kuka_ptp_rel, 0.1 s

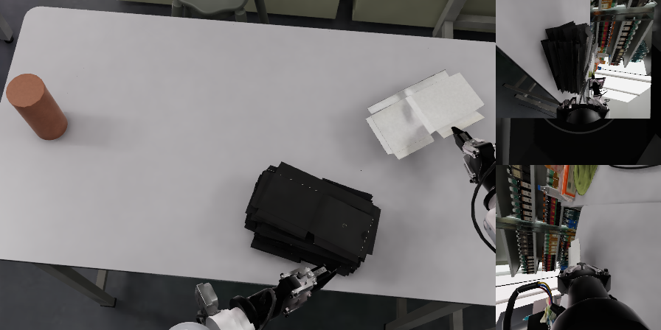R joints -45 37 14 78 138 -23 19, 668 -387 88, 82 37 -43, -35 -25 -90, 1. L joints 59 -66 26 -122 -114 -14 -28, 356 -174 110, 57 -77 -28, 33 -9 94, 30. Camera 141 -54 1117, 36 5 -93, 14 -99 0

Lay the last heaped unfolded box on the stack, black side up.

R: PTP_REL {A1 -0.17, A2 -0.99, A3 -0.70, A4 2.05, A5 1.33, A6 0.65, A7 0.50}
R: GRIP(0.0)
L: PTP_REL {A1 -0.04, A2 0.72, A3 -0.23, A4 -1.07, A5 -0.94, A6 0.77, A7 -0.18}
L: GRIP(30.0)
